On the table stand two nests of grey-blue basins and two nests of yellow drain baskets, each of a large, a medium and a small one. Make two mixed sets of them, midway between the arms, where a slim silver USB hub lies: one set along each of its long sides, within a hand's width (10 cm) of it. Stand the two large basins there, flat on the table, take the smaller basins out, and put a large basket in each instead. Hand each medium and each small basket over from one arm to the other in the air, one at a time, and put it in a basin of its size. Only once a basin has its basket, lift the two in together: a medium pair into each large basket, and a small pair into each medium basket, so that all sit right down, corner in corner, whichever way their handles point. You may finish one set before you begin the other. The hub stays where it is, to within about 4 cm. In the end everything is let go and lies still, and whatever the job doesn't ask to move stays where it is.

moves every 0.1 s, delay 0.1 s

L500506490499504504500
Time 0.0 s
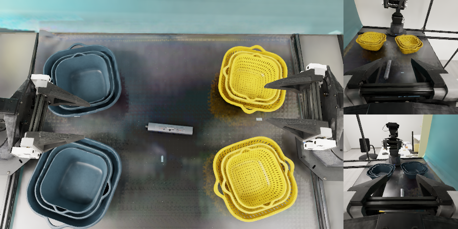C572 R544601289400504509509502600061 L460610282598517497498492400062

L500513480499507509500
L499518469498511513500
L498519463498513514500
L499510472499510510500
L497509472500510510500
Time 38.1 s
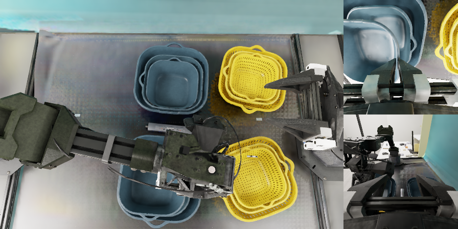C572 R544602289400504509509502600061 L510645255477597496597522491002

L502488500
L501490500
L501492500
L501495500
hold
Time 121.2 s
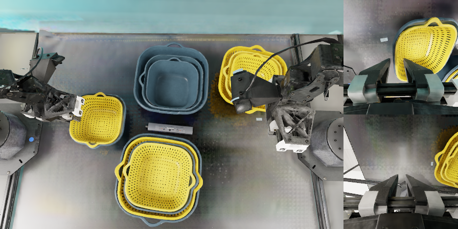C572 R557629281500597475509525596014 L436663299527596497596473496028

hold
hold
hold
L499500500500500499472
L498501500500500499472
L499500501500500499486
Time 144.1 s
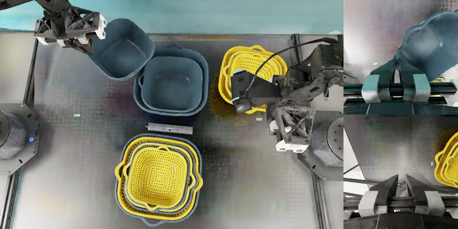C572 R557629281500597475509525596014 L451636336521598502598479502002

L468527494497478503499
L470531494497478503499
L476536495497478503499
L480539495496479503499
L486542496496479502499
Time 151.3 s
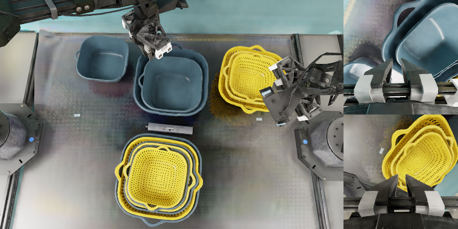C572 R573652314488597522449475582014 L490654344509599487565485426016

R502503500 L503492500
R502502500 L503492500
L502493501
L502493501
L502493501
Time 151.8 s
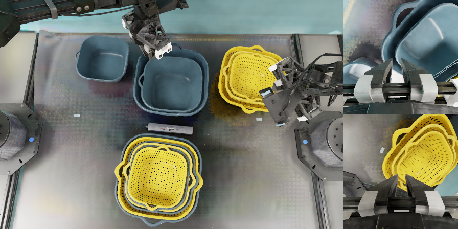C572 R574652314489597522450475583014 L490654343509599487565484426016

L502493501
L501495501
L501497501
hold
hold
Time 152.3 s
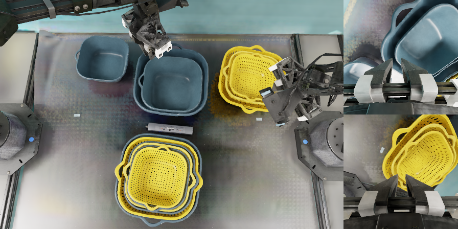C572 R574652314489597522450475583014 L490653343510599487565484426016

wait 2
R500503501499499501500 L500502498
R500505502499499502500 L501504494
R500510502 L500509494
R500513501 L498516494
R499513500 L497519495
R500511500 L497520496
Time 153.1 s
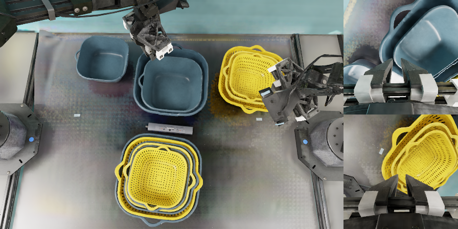C572 R574656315487597522450475583014 L491654343512599489565483425016

R500509500 L496521496498501503500
R499508501 L497520495498501503500
R498507503 L496520495498501503500
R497507504 L496519494498501503500
R497507505 L497519494498501503500
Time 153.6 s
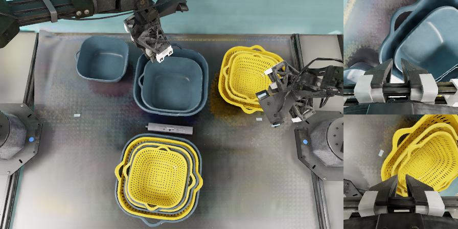C572 R573660315487597521450475583014 L491657343513599489564483425016

R498506504 L497518494498500503500
R499503502 L496515494498500503500
L495514494498500503500
L496513495498500503500
L496512495498500503500
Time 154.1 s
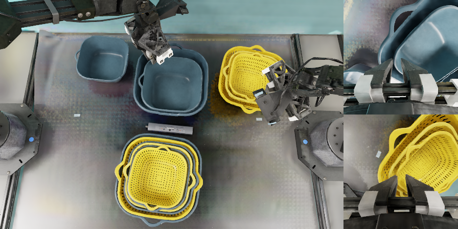C572 R573661316487597521450475583014 L492658343513599489564483425016

L496512495498500503500
L496510496498500503500
L498506497
L499502498
hold
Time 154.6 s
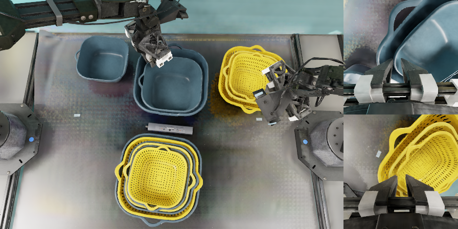C572 R573661316487597521450475583014 L491661342511599488564484425016

hold
R500501499500500500486 L501501499497500497484
R501502498500500500486 L502501499494500495484
R501501497 L500501500494500495495
R502501497 L499501502495499496500
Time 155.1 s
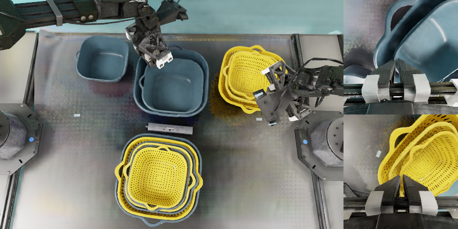C572 R573662316487597522450475583002 L491662340513598483563479425002

R501501497 L499501503498499498500
R500500498 L499500503
R501493497 L499493503
R501485497 L499487503
R499470498 L499475503
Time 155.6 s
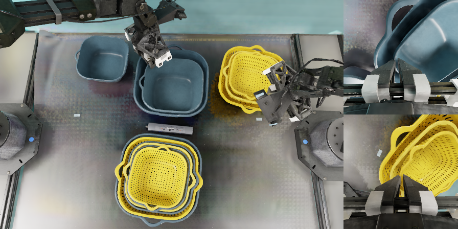C572 R574661316488597521450476583002 L491662340515597480563475426002

R496458500 L501462505
R495458500 L503449507502499497499
R495463500 L504443506502499496499
R496476500 L504454506502499497499
R495486500 L503467506502499497499
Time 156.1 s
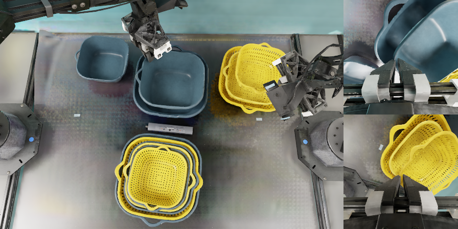C572 R575648315489597521450476583002 L491649339514597479563475427002

R495492499 L502476506502499497499
R495494500 L502478506502500497499
R496494500 L502478506502499497499
R496494500 L502480506502499497499
R496495500 L502483506503499497499
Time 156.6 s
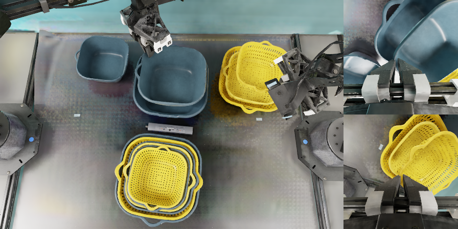C572 R574646315488597521450476583002 L491644339513597478563475426002

R497498499 L502485506503499497499
R499498500 L502486506503499497499
L503486505502499497499
L502486505502499497499
L502490504502500497499
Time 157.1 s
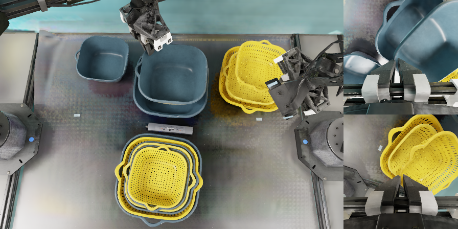C572 R574645315487597521450475583002 L491642340514597479563475426002

L501494502
L501497501
hold
hold
hold
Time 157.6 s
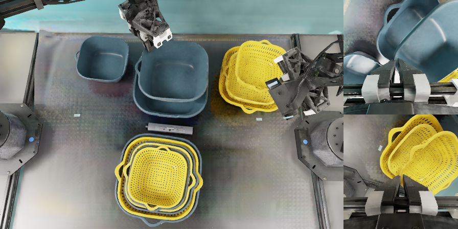C572 R574645315487597521450475583002 L491640341516597481563475426002

hold
L496497498
L491494496
L479495490
L467498484499499502499
L461500481
L460503480
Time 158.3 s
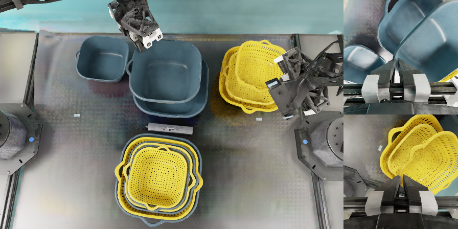C572 R574645315487597521450475583002 L484636337517597482563475426002

L472506486
L471507486499499503499
L466508483499499503499
L471508486
L469508486
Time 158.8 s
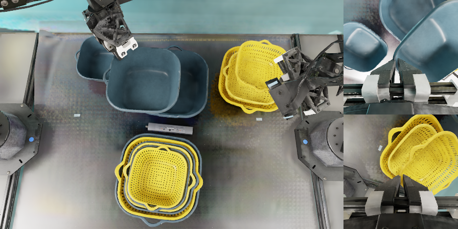C572 R574645315487597521450475583002 L471635331518597483563475427002

L464509483499500503499
L467510485499500504499
L467510484499500504499
L464511481499500504499
L465511482499499503499
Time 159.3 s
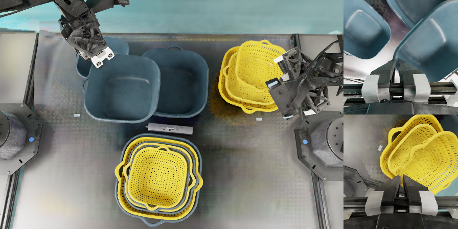C572 R574645315487597521450475583002 L459634325517597484564477426002

L464514482499499503499
L462518482498500504499
L465518483498500504499
L466523484498499504499
L466529483498499504499
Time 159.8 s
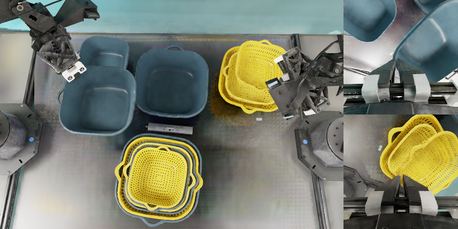C572 R574645315487597521450475583002 L445636318517597486564478427002

L471528485498500504499
L476534488498500505499
L479539489497500505499
L482539490497499505499
L487529492497499504499
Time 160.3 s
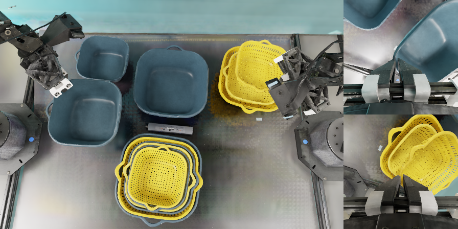C572 R574645315487597521450475583002 L435646313517598487565479427002

L491526493497500504499
L493526495497500504499
L492527494496500504499
L492526494496500504499
L493523494496499504499
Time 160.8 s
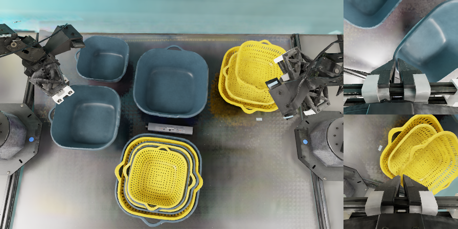C572 R574645315487597521450475583002 L434654313517598488565480426002

L493520494496499505499
L493519494496500505499
L492519493496500505499
L493519493496500504499
L493519493496500504499
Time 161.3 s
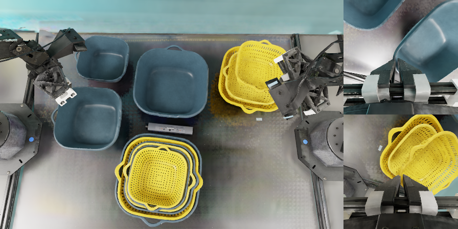C572 R574645315487597521450475583002 L434657313517598488565480427002

L493516493496500504499
L492513493496500504499
L492512493496500505499
L493512493496500505499
L493512494496500505499
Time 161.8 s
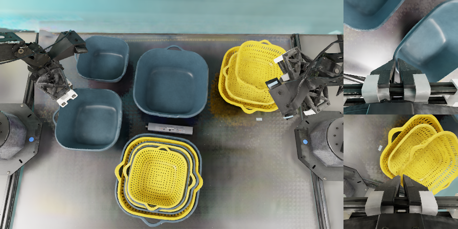C572 R574645315487597521450475583002 L434659313517598488565480427002

L493511494496500504499
L494508495497500503499
L496505496
L498503498
L499502499
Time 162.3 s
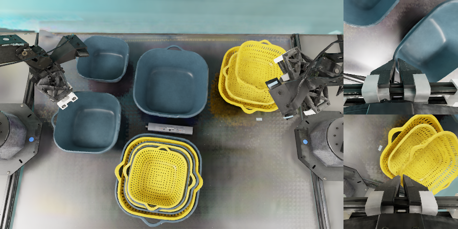C572 R574645315487597521450475583002 L432661312514598485566480428002

hold
hold
hold
R499499499 L500500500500500500515
R497497499 L500500500500500500515
R492494498 L500499500500500500511
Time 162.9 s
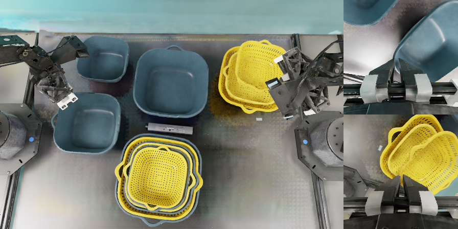C572 R574645315487597521450475583002 L432662311513598485566480428010

R487493497
R478493494500498499499 L499492501
R472493492 L498485503
R467493490500497500499 L499475506
R465493491500497500499 L501468509
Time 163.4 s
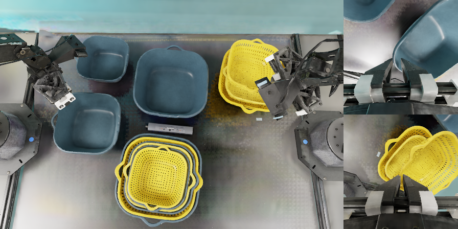C572 R566642314487597521449475583002 L431659311512598483566479428016

R467494491500497499499 L513467512
R468494491 L525468513
R476495493 L526476512
R477496494501498500499 L529478510501502498500
R476497493500497500499 L533478511
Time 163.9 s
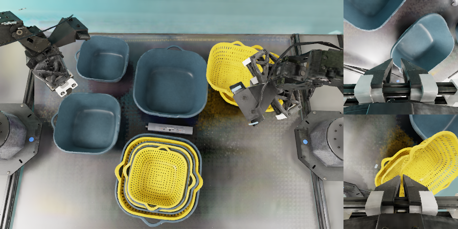C572 R553640311487597520447476581002 L437648315513598484567479428016

R477497493 L532479510
R477496493 L533479510
R474495492501499500499 L536477511
R478496492 L532480510501502498500
R478496492501498500499 L533480509
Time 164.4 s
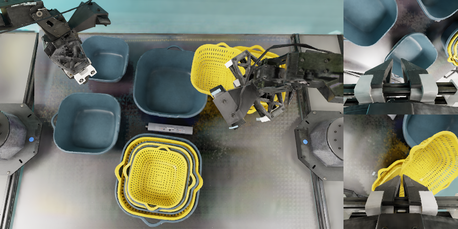C572 R543639308487597520446476580002 L450641319513598483566479428016

R476496493500498500499 L536478510
R480496494 L531481508
R479496493 L531479508
R476495493500498500499 L534477510501501498500
R481496493 L528480507
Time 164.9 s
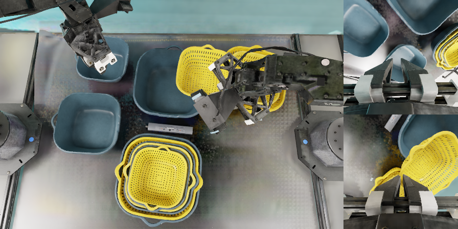C572 R533638306488597520444477579002 L462635323513598483565478427016

R480496493 L529480507501501497500
R476495492501498501499 L534478509
R473495490 L538476509
R474496490501498501499 L538475508501502498500
R483496493 L526481504501502498500
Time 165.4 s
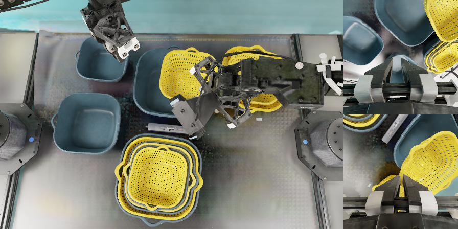C572 R524638304488597520442477578002 L475629328514597482565477427016

R487497495 L523482504501501497500
R488497496500499501499 L524482505501501497500
R488496495 L524482504501501497500
R490496495 L522485502502501498500
R493496494 L519487501502501498500
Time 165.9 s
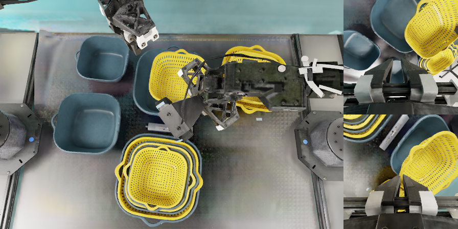C572 R518638303487597520442477578002 L484625331514597481564477427016

R494496495 L516487501502500497500
R496497496 L513488501502500497500
R496496496 L511488501502500497500
R496497496 L509491499502501498500
R496498496 L507494497
